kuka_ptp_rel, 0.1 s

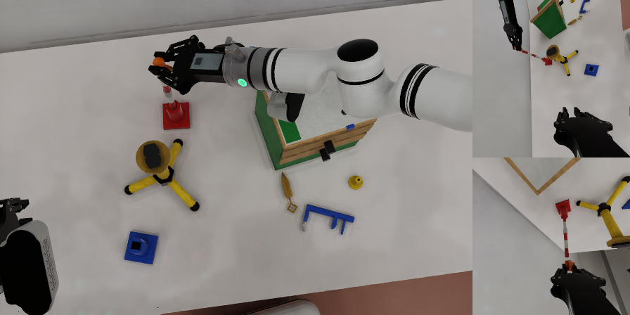R joints 74 85 10 56 30 17 63, 530 52 241, 45 75 -48, -86 51 -1, 18. L joints -23 -40 132 130 -48 -47 24, 344 295 233, 52 -8 -85, -84 12 -53, 22. Camera 171 13 935, 25 -6 -97, -23 -97 0

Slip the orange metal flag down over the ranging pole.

R: PTP_REL {A1 0.34, A2 0.30, A3 -0.34, A4 -0.77, A5 0.00, A6 0.44, A7 0.45}
R: GRIP(0.0)
